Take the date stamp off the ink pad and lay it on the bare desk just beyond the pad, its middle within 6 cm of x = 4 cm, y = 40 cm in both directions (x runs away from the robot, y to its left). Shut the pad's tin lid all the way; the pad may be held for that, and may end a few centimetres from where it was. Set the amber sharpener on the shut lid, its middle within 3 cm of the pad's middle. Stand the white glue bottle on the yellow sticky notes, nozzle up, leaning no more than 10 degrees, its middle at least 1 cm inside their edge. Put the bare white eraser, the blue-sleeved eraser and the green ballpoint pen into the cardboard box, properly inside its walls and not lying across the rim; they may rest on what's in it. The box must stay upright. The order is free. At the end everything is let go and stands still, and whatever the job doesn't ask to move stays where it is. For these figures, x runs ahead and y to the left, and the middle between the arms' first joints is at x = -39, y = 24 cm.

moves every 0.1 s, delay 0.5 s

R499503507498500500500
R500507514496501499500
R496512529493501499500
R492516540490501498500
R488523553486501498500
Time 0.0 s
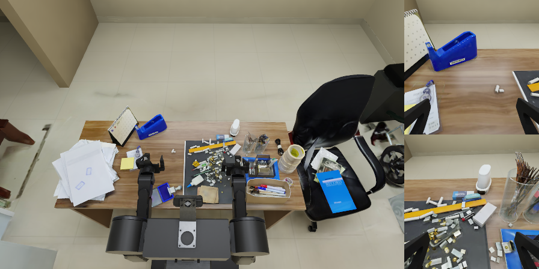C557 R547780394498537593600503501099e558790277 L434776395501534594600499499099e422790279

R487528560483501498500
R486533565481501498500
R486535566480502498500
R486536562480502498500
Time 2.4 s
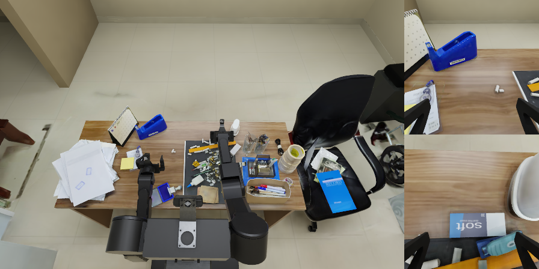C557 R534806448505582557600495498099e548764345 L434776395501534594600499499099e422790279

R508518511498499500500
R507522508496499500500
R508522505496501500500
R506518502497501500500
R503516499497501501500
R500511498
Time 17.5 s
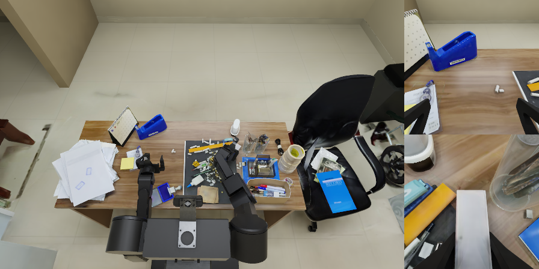C557 R555815424545574550578495438036e561770335 L434776395501534594600499499099e422790279

R487476499504497499490
R493480501504498499490
R498485503504499498490
R500486505504499498490
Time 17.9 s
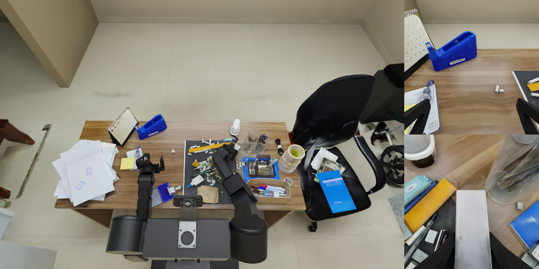C557 R552810421545576546577493437035e562769336 L434776395501534594600499499099e422790279

R500487505504499499490
R500487506504499498490
R500487505504499499490
R500487506504498499490
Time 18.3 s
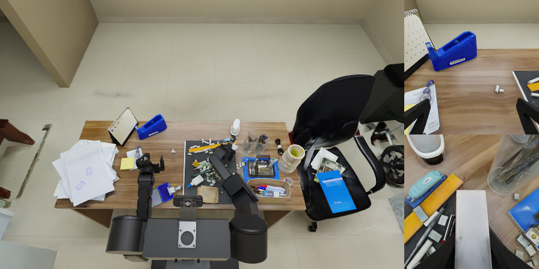C557 R548806418544577547577494437035e562769336 L434776395501534594600499499099e422790279

R500490505503499499490
R501493503
R500495502
R500498501
hold
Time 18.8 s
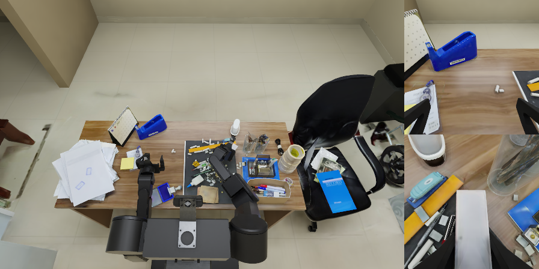C557 R548805418544576548578494437035e562769337 L434776395501534594600499499099e422790279

hold
hold
R502496497499496500490
R503492493498491500490
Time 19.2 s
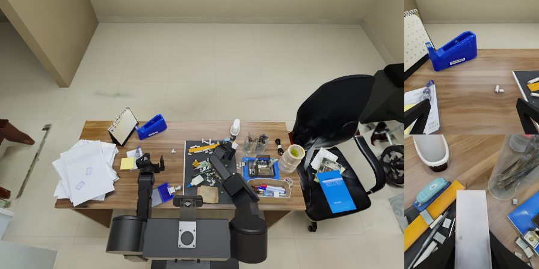C557 R548803419544575549578495438035e563768337 L434776395501534594600499499099e422790279

R507484486497484498490
R506482479496479498490
R507479474495474498490
R505481468493472499490
R507482466493471499490
R507483466493471500490
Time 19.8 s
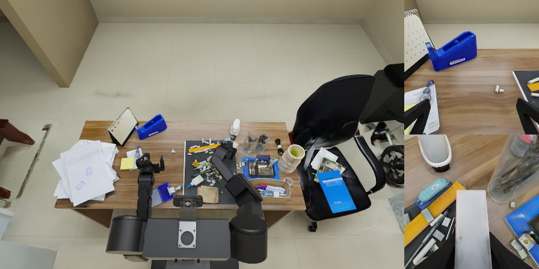C557 R549799418540576551583494444035e569766336 L434776395501534594600499499099e422790279

R510486465493472499490
R513487466494473499490
R516489466494473499490
R518492465494474498490
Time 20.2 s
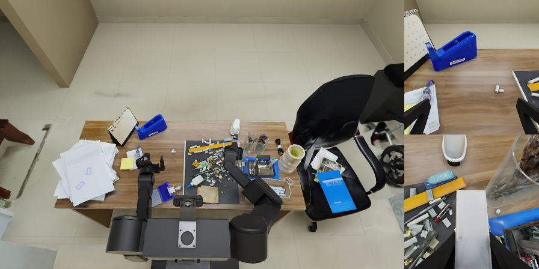C557 R553789411523578558597487479035e590760329 L434776395501534594600499499099e422790279

R521496464493474498490
R520498464492474498490
R523500465492475498490
R523501466492475498490
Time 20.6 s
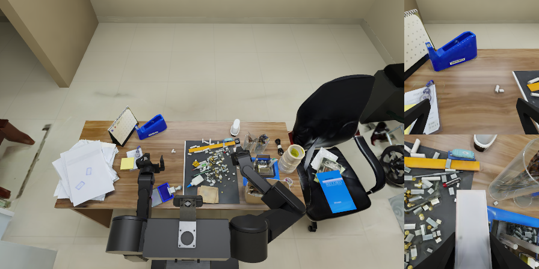C557 R556783398501584555596485523035e609748318 L434776395501534594600499499099e422790279

R527503467492476497490
R529505469492477497490
R529505470492477497490
R528501473492477498490
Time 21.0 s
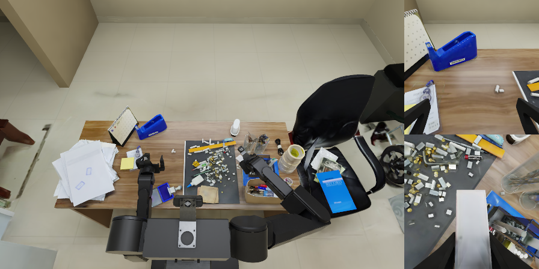C557 R562780385482588544578485561035e622732306 L434776395501534594600499499099e422790279

R527502476493478498490
R526505478494480498490
R521514484495486498490
R516520490496491499490
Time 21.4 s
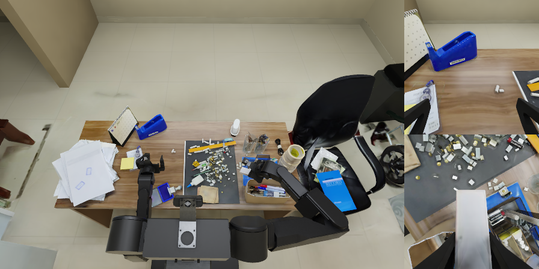C557 R568780369471592525545490589035e628718298 L434776395501534594600499499099e422790279

R510529495497496500490
R505536498
R498542496497501502490
R497541497497502502490
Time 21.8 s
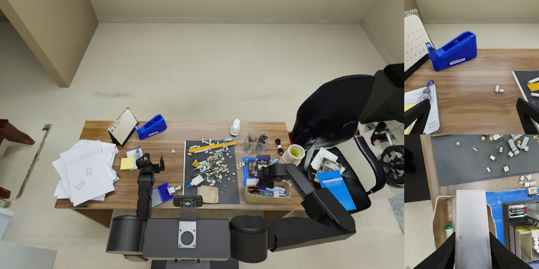C557 R575780358468594507513497599035e630713296 L434776395501534594600499499099e422790279

R499531498498502501490e494525501
R499523499498502501490e495521499
R499513499498502502490
R500509498498502501490
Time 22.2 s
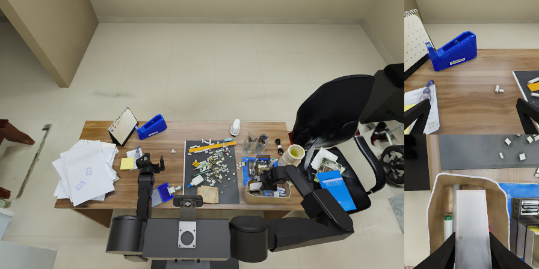C557 R580790356470595503503498600035e629716297 L434776395501534594600499499099e422790279

R501507498
R500506497
R500506497
R500506497498502502490
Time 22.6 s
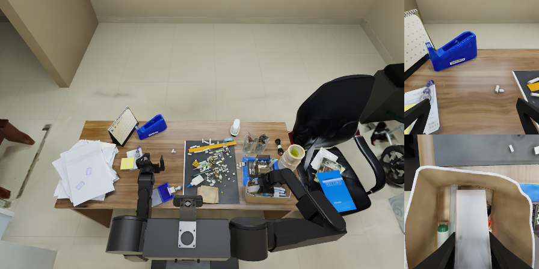C557 R580799356470595502503498600035e628723298 L434776395501534594600499499099e422790279

R500505498
R499503499
hold
hold
hold
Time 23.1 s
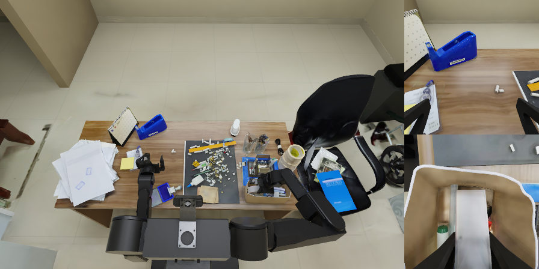C557 R580800356470595502503499600035e627723298 L434776395501534594600499499099e422790279

hold
R500500500500500500514 L503503496497503502500
R500500500500500500512 L506506492494506504500
R500500500500500500510 L512509486490512507494
L514511480487516510494
R500493500 L515513475485519513490
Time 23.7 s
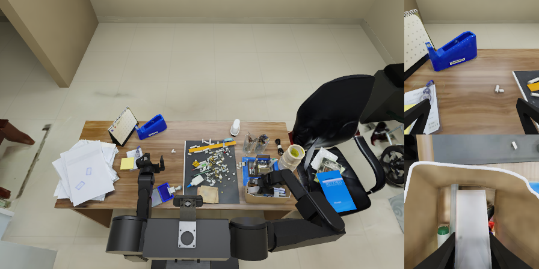C557 R580801355469595501504500600035e627724297 L434776395501534594600499499099e422790279

R500486500 L518514474484520513494
R501472501 L519514474484520513491
R501460502 L519513476484521513494
R500455505503499499500 L519511478484521513490
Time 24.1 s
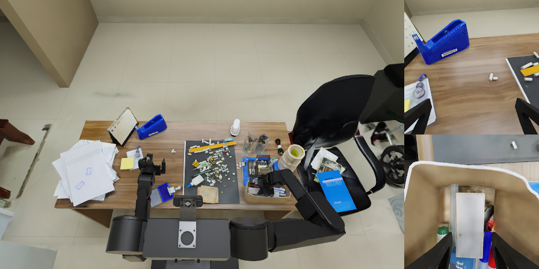C557 R580801355469595501504500600046e627724297 L438780392509545589599504487095e418789279

R495461503502500500500 L517508481485520513494
R485473501499502502494 L518510480485520512491
R479479502499505503494 L518514479484521512494e476482535
R468488503497509505487 L516517480483520513490e473477542
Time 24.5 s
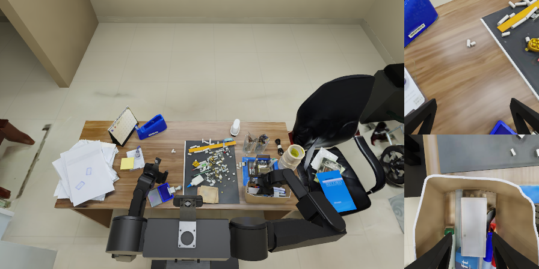C557 R579798354466594499507503600046e627723297 L444787382521566572592512462085e407785280

R459494501495511508491 L511519481483520516494
R448498502494514511482 L512517483484518513493
R437499502493516513488 L507516484487517514500e471449565
R437500498493514513484 L500512490491511510500
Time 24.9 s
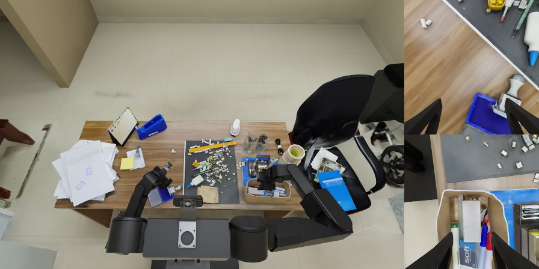C557 R576784356464593500512505599042e629716297 L454793370527587542571512430070e398780291

R441503493492512512491 L500509494494508507500
R452502493493510510492 L499506497496502503500e496485516
R460500493495507508500e490526505 L497503501e494482516
R473499493497504505495e493518501 L492499505
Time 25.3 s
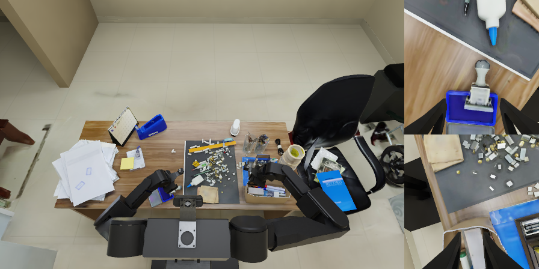C557 R562782361454589504536514592021e628719300 L462799361521597514548503412060e387768310

R479497495499502505500 L494501502
R489495497 L498501500e495489508
R494496496 L498501501e495489508
R495496495 L494499503
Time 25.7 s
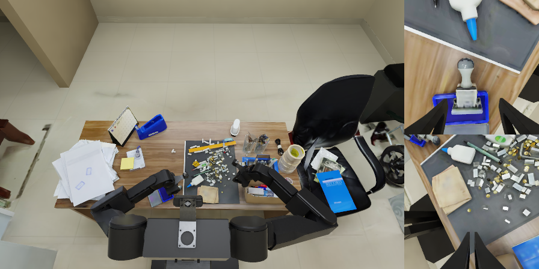C557 R543783362443582507552529581004e624729304 L464802358515599505539499408059e385760321

R495496496 L497499501
R497497497
R499498498
hold
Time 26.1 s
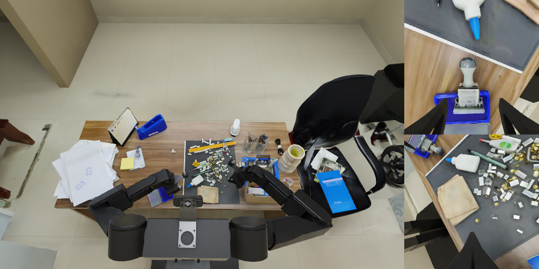C557 R538784362440580508554533578000e622734304 L463802358515599505539499408059e383756324

hold
hold
hold
L500506500
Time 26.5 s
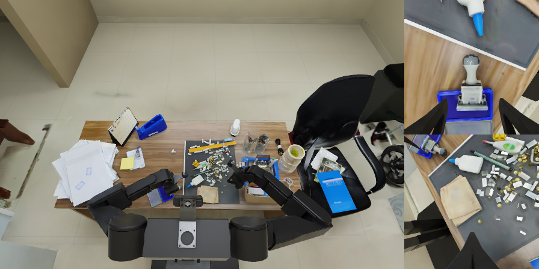C557 R536783361439579507553533578000e622734304 L462802359513599505539500408059e383755325

L499512499
L497521498500499501500e498494504
L495528498e498494505
L493527499499500503500
L497521503
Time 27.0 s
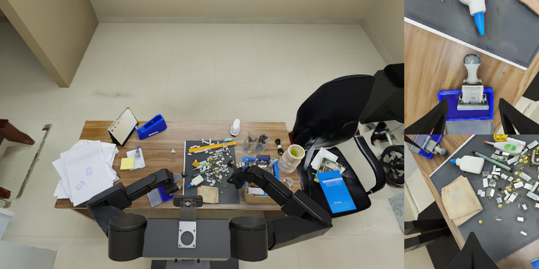C557 R536783360439579507552533578000e622734304 L462802359514599505540500408059e382754325

L499517501
L502515498e504498507
L502510498e503497508
L501505499
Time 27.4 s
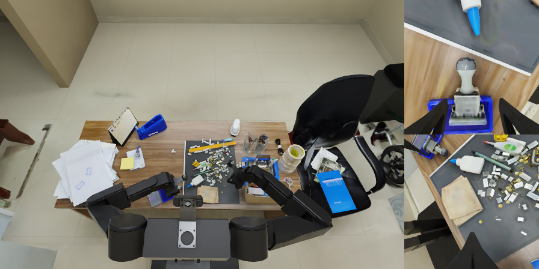C557 R536783360439579507552533578000e622734304 L463808358515599505539499408059e382753326

L501500504500499500460
L501501503500499500460
L501501503500499500474
L501501502500499500488
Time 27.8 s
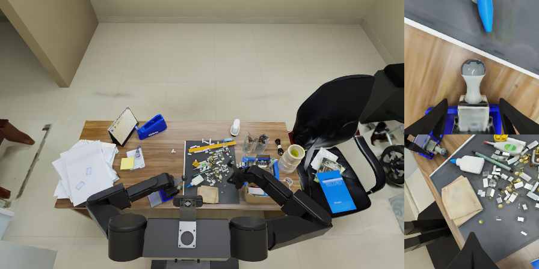C557 R536783360439579507552533578000e622734304 L462814358514599506540500408059e382753327

L500501502500499500488
L499501502500500501488
L500494501
L500487500
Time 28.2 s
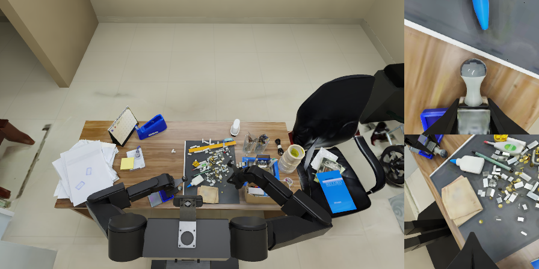C557 R536783360439579507552533578000e622734304 L462814358514599505540499408031e382752328

L503477499
L506467500502501497490
L508468499502502497490e494480512
L503476498502502498490e494478513
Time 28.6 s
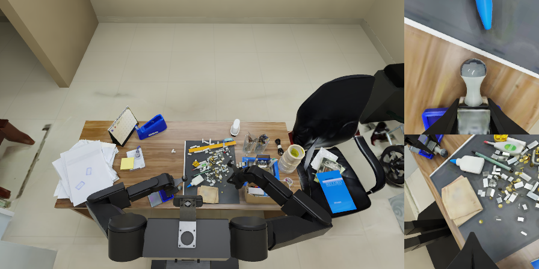C557 R536783360439579507552533578000e622734304 L461814359513599505541500409031e382752328

L499488497502503500490
L501496492
L503498491
L503498492
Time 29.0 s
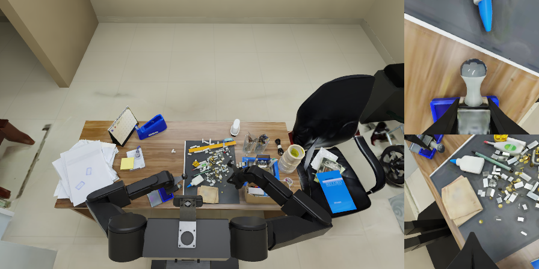C557 R536783360439579507552533578000e622734304 L461809359512599504542499409031e382751329

L503498492
L501499493
L500499496
L499500498
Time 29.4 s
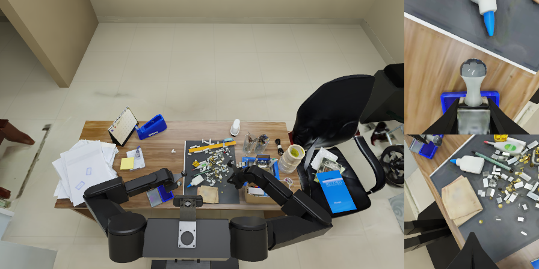C557 R536783360439579507552533578000e622734304 L461804361512599507542501409031e381745333

hold
hold
L498500506
L495500512
